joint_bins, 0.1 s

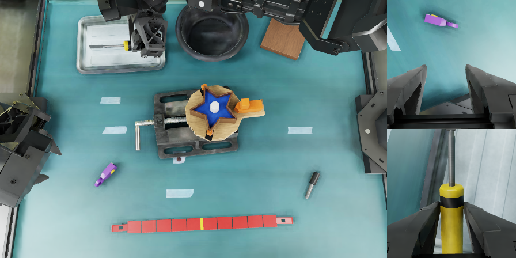R joints -25 50 -41 24 55 -48, 211 154 73, -10 52 -85, 97 24 3, 21. L joints -23 -37 45 0 66 0, -87 266 182, -11 -23 -97, -92 39 1, 40. Camera -139 0 674, 23 2 -97, 0 -100 -2

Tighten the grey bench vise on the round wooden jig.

130 134 121 122 130 143 0 128 128 128 128 128 128 133
